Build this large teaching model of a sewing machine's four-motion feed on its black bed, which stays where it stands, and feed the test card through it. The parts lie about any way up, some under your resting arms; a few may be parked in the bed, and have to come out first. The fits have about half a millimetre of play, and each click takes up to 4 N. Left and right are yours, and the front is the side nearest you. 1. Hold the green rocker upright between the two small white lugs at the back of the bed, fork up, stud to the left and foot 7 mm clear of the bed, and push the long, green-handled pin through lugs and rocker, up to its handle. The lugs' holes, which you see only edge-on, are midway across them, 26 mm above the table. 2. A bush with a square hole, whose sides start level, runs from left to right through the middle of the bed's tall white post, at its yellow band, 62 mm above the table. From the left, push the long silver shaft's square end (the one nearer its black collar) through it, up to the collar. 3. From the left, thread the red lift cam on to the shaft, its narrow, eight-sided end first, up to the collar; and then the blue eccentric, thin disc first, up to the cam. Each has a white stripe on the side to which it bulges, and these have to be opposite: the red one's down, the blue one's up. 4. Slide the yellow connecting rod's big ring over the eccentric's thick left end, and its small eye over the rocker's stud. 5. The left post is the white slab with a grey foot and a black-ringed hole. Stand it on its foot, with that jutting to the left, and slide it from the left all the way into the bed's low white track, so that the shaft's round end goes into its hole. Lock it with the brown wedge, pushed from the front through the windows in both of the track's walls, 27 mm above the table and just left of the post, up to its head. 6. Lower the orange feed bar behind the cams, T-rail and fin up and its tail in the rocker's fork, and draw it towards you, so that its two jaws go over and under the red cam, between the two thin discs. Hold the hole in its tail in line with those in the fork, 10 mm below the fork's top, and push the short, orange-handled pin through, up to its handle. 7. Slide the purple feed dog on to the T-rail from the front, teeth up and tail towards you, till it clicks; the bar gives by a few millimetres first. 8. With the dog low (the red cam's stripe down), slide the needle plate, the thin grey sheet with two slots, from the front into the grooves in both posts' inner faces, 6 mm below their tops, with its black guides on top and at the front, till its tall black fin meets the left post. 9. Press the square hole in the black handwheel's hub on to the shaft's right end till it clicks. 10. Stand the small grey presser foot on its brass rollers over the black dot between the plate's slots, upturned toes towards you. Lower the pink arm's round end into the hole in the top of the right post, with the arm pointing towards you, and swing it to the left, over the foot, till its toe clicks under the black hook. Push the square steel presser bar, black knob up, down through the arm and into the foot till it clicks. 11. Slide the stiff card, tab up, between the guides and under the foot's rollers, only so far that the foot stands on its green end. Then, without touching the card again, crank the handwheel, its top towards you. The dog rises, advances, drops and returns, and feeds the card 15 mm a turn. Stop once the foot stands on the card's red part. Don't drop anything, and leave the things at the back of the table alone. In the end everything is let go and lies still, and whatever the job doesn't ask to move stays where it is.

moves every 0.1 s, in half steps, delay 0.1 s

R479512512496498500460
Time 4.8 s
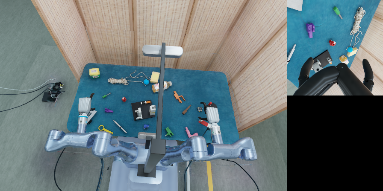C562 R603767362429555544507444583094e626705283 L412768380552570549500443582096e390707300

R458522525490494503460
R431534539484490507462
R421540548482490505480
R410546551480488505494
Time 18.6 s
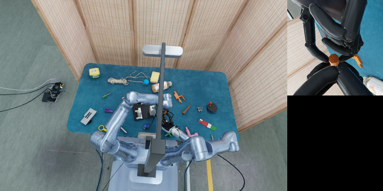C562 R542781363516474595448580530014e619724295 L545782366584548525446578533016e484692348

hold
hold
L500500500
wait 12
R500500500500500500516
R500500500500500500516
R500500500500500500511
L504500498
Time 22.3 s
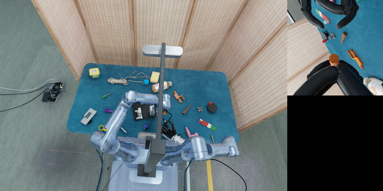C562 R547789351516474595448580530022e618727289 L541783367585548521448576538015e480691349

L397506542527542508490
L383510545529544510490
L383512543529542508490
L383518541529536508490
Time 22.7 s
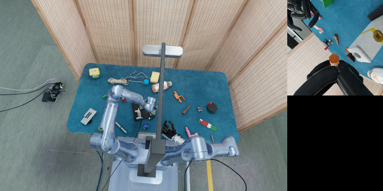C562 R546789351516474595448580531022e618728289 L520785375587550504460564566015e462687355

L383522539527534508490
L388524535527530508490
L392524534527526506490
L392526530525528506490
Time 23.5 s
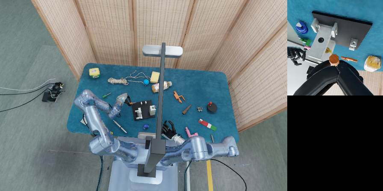C562 R546789351516474595448579531022e618728289 L475795390579560489492529595015e422694348

L382540535527520510490
L386544533525516510490
L392550530525514510490
L410550527521510510490
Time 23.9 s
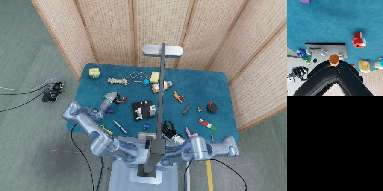C562 R546789351516474595448579531022e618728289 L451803398575566492503509600015e407704336

L423552522517508511490
L451548516512506505490
L465548509508504505490
L486538501
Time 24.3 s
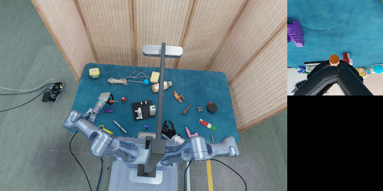C562 R546789351516474595448579531022e618728289 L437814402571570496508498600015e405717330

L496528500
L500514500
L500504500
hold
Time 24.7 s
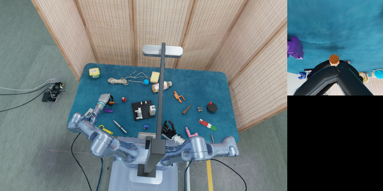C562 R546789351516474595448579531022e618728289 L437818402571570496508498600015e407722329

hold
L498504504500504502490
L496510506500510502490
L498510504500510504490
L498512500500504504490
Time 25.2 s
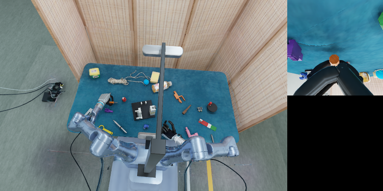C562 R546789351516474595448579531022e618728289 L436819403570571493513498599015e408723330

L500514500
L500510500
L500506500
L498506500
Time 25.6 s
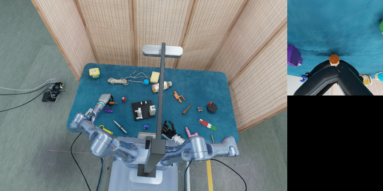C562 R546789351516474595448579531022e618728289 L436821403570571493512498599015e410725330

L500506500
L500506500
L500504500
L500504500
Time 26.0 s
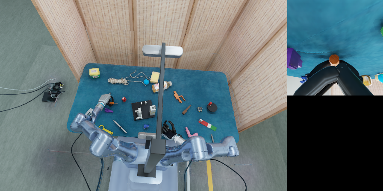C562 R546789351516474595448579531022e618728289 L436822403570571493512498599015e410726330

hold
L500504500
hold
L500504500
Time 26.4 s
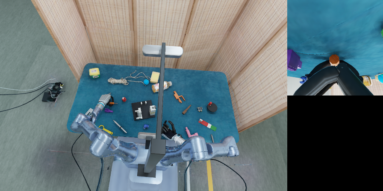C562 R546789351516474595448579531022e618728289 L437822403570571493512497599015e411727330

L500500500
hold
hold
hold
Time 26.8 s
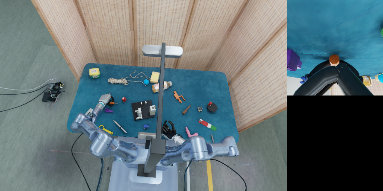C562 R546789351516474595448579531022e618728289 L437822403570571493513497599015e411727330

hold
L500500502500500500515
L500500502500500500515
L498500500500500500511
hold
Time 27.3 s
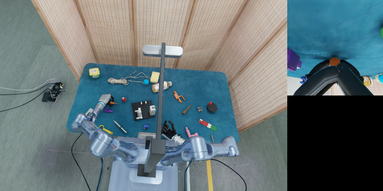C562 R546789351516474595448579531022e618728289 L437822403570571493513498599020e411727330

hold
hold
L498494500
L494488498
L486478495
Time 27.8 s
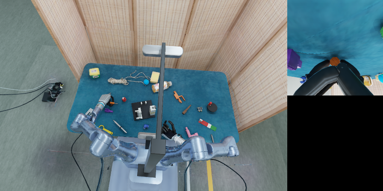C562 R546789351516474595448579531022e618728289 L436822403570571492513498599020e410726330

L480470496
L478464496
L478462496
L482472497
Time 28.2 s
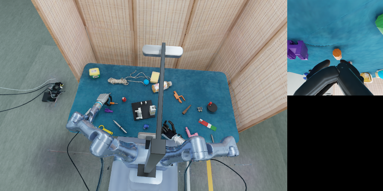C562 R546789351516474595448579531022e618728289 L433816401569571492514498599020e406720329

L486482501
L494492500
L498496500
hold
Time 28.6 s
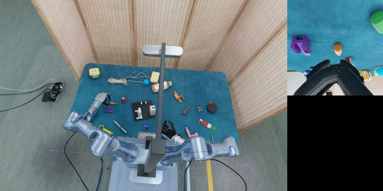C562 R546789351516474595448579531022e618728289 L431813401570572493513498599021e404717329

hold
hold
L521488490506510506508
L545476481513522511508
L574460472517536515506
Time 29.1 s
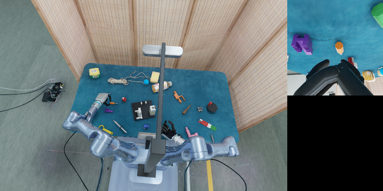C562 R546789351516474595448579531022e618728289 L434812400566574491519495598024e404716329

L586454465522546520500
L597450463524550522500
L597448461524550522500
L601446460522550522500
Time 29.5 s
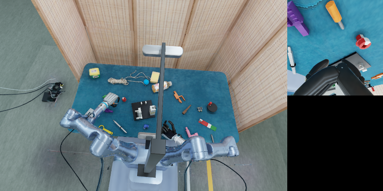C562 R546789351516474595448579531022e618728289 L451803392549586485551486585026e403709331

L599448460522550524500
L599450458522552522500
L599450456522552524500
L595454459524550524500
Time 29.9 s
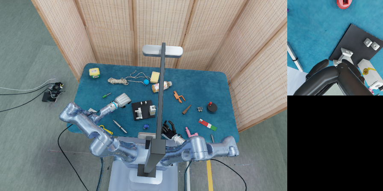C562 R546789351516474595448579531022e618728289 L471792384526596487581486558026e406701336

L595458461520548521500
L582472468517542519500
L572484470517536517500
L547510478509522511500
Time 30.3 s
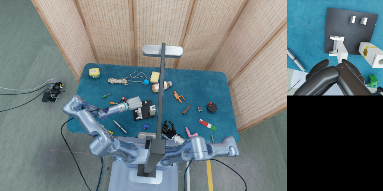C562 R546789351516474595448579531022e618728289 L489785377507600497596494526026e412694342

L531528486502512506500
L510532495502506504500
L504526498
L502514500
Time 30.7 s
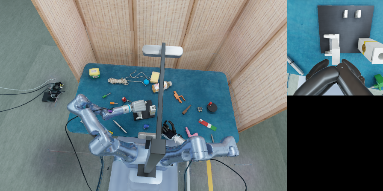C562 R546789351516474595448579531022e618728289 L494789375503600500598497518026e416697345

L502504498
hold
hold
L502506498
L502512498
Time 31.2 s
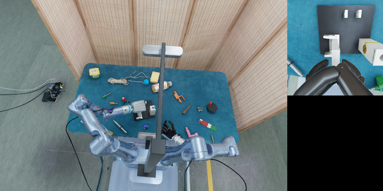C562 R546789351516474595448579531022e618728289 L495791375503600500598497518026e416699345

L500512498
L500512498
L502514498
L502512498
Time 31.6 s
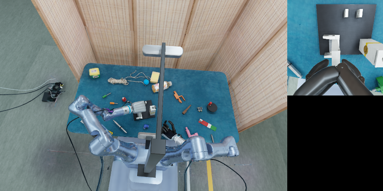C562 R546789351516474595448579531022e618728289 L495793375503600500598497518026e416700345

L502512500
L500514500
L500514498
L502514498
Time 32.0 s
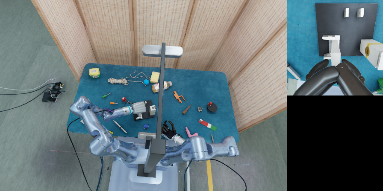C562 R546789351516474595448579531022e618728289 L495796375503600500598497518026e417703345

L502514498
L500512498
L500510500
L502510500
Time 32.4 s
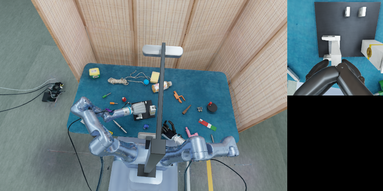C562 R546789351516474595448579531022e618728289 L495798375503600500598497518026e417705345

L502508498
L500506498
L500502500500500500471
L500500500500500500471
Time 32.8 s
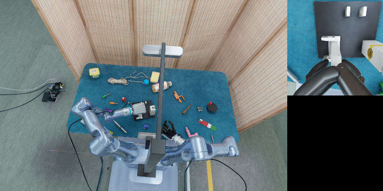C562 R546789351516474595448579531022e618728289 L495799375503600500598497518017e417706345

L502500500500500500487
L502500500500500500486
L502500500500500500486
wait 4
L494500498
L488500497
L488500497
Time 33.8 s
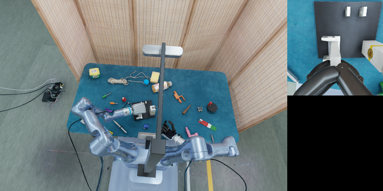C562 R546789351516474595448579531022e618728289 L494799375503600500598497518017e417706345

L488500497
L484500495
L486500497
L488500497
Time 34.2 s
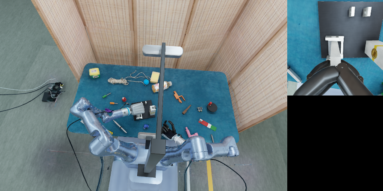C562 R546789351516474595448579531022e618728289 L492799374503600500598497518017e416706344

L486500497
L486500497
L486500497
L486500495
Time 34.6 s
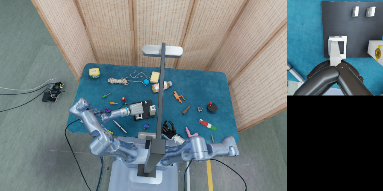C562 R546789351516474595448579531022e618728289 L490799374503600500598497518017e415705344

L486500497
L486500497
L486500495
L488500497
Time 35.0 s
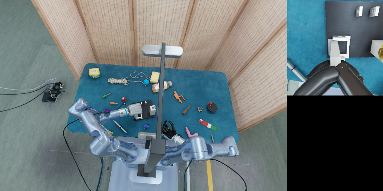C562 R546789351516474595448579531022e618728289 L487799373503600500598497518017e414704343

L488500497
L484500497
L486500499
L486500499
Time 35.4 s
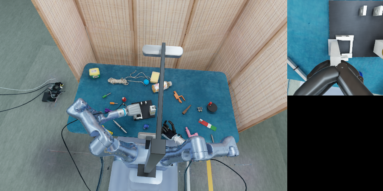C562 R546789351516474595448579531022e618728289 L485799372503600500598497518017e413704342

L484500499
L484500499
L490500501
L494500500
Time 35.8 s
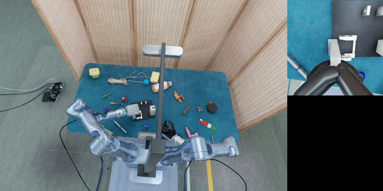C562 R546789351516474595448579531022e618728289 L483799372503600500598497518017e412704342

L496500500
hold
hold
hold
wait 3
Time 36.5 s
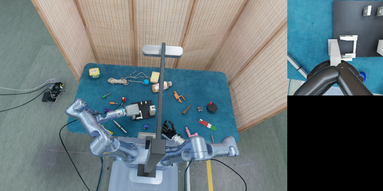C562 R546789351516474595448579531022e618728289 L483799372503600500598497518017e412703341

hold
L486486507500496500490
L473470512500494500490
L475468546500480500490
L486474577500468500490
L495480595500462498490
